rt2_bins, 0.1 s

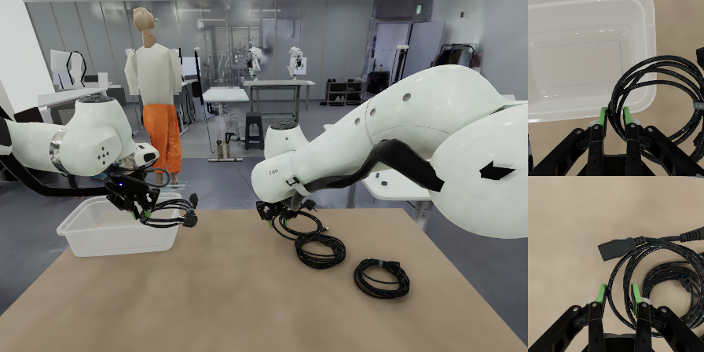R 616 -77 80, 21 2 -98, 10 -100 0, 37. L 566 321 150, 21 1 -98, 5 -100 0, 24. Camera -69 -30 578, 90 0 -43, 0 -100 0

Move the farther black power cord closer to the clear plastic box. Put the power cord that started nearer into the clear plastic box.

0 128 138 128 129 128 125 254 135 138 128 128 128 128 255
